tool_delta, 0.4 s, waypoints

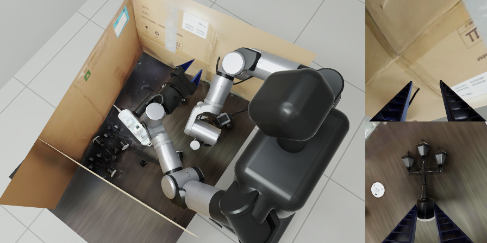R 119 1317 373, 23 91 34, 49 19 -85, 32. L 55 1091 568, 55 17 82, -60 -60 53, 53. Camera 1344, 0 96 30, 100 0 0

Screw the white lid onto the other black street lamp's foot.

R503502503500501500468 L502499500500500500501
